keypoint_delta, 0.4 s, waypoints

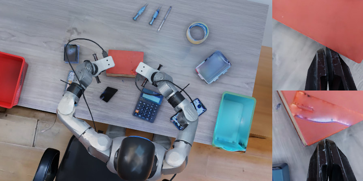R 37 1459 155, -46 85 27, 50 -1 87, 0. L -142 1457 178, 38 91 15, 37 0 -93, 0. Camera 1498, 0 100 5, 100 0 0

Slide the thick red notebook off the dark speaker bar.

R514493495484491494482492495 L538493497514494499516494499
